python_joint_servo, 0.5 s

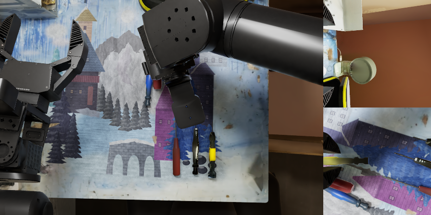R joints -75 -7 107 -65 33 -36 58, 392 25 19, 0 -1 -100, -24 97 -1, 23. L joints 19 11 3 -137 10 38 -6, 476 211 224, 95 -20 -26, -20 -98 1, 94. Camera 305 -17 853, 0 9 -100, -9 -99 -9
right.servo_j([-1.305, -0.117, 1.871, -1.131, 0.568, -0.628, 1.017])
right.gripper.move(0.023)
left.servo_j([0.331, 0.190, 0.051, -2.386, 0.177, 0.656, -0.101])
left.gripper.move(0.094)

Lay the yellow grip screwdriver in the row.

right.servo_j([-1.284, -0.122, 1.843, -1.124, 0.588, -0.638, 1.021])
right.gripper.move(0.000)
